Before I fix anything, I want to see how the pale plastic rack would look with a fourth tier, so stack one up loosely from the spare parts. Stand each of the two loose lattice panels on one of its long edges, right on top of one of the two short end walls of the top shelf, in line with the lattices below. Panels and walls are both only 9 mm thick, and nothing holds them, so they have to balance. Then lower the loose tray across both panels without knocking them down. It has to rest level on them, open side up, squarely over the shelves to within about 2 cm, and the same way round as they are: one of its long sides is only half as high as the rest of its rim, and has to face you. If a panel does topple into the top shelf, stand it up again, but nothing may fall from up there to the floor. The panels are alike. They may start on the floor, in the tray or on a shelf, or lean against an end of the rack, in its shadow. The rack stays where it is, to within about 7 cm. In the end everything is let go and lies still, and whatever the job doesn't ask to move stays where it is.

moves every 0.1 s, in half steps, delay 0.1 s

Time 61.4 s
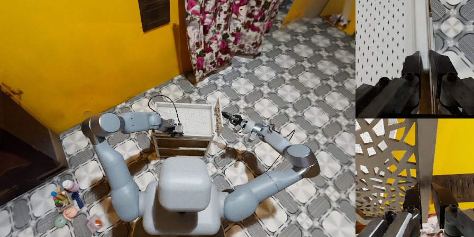C559 R569758414416500554499400499014e632695310 L512791390562578510493518402011e421666339

hold
L498500499502500501518
L498500499502500501518
L499500497500500500516
L499502497500500500505
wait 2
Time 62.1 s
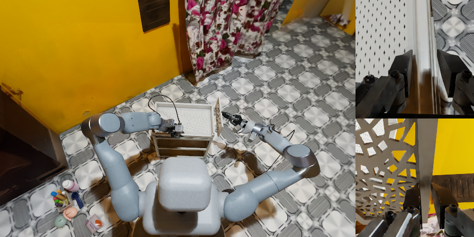C559 R569758414416500554499400499014e632695310 L512791390561578511493519402027e421666339

hold
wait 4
L500502500492500503500
L501504498487498506500
L502504505487496506500
L503502503485496505500
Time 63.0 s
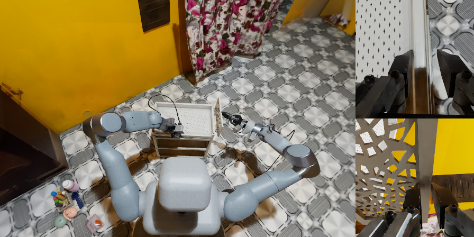C559 R569758414416500554499400499014e632695310 L511792389559580506494512401027e422666339

L502502505485496505500
L504502506485496505500
L504502506492498503500
L504500506e496510505
Le490508503
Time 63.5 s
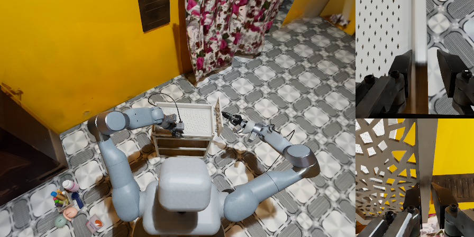C559 R569758414416500554499400499014e632695310 L511793389556583499496501400027e425667342

L504498501
hold
hold
hold
L501500503500500500472
L499500502500500500472
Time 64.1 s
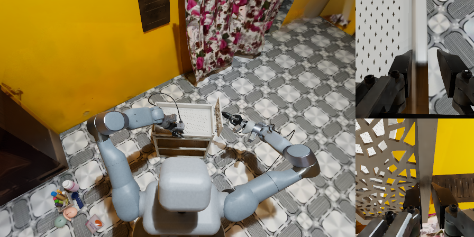C559 R569758414416500554499400499014e632695310 L512793389556583499496502400023e424668342

L500500500500500500482
L501500498498500499492
L501500498498500499492
L500500500500500500492
L498490499
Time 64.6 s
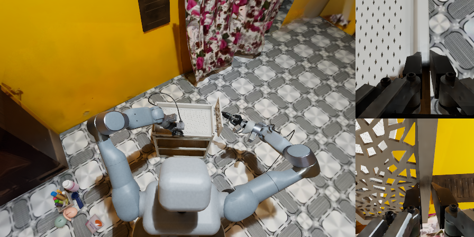C559 R569758414416500554499400499014e632695310 L512793390556583499496501400009e424668342

L498480499
L496472500
L493468506
L491468505
L490468504
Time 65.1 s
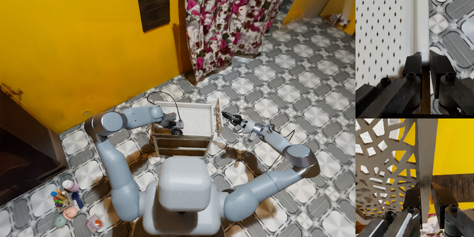C559 R569758414416500554499400499014e632695310 L510788389556583498496501400009e423666340

L488468504
L487470506
L491480505
L496490505
L499496504
